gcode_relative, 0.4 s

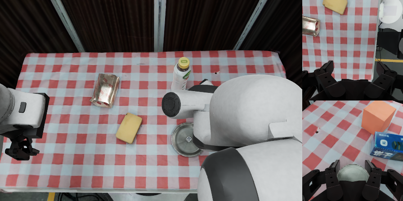R 512 -281 63, 33 -55 -77, -86 -52 1, 51. L 323 248 312, -1 0 -100, -100 -1 1, 85. Camera 172 -54 886, 39 1 -92, 0 -100 -1

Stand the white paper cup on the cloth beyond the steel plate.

T1 G91 G1 X-0.5 Y-0.5 Z0.1 A0.0 B0.0 C0.0 S67.9
